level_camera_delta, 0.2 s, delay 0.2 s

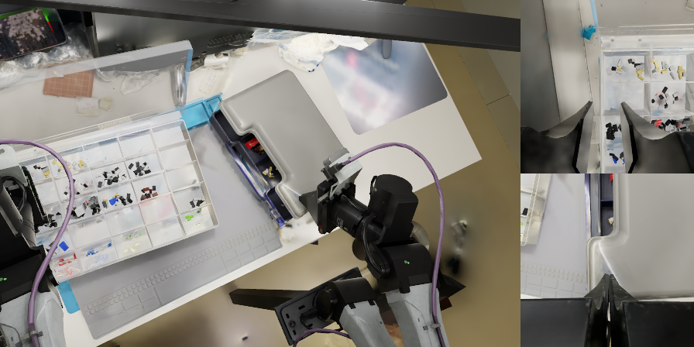R 329 807 161, -49 64 59, 81 10 57, 0. L -177 828 142, -26 67 70, 94 1 34, 28. Camera 936, 28 93 23, 96 -28 0

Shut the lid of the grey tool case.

R497546502500508499500 L500500500500500500501
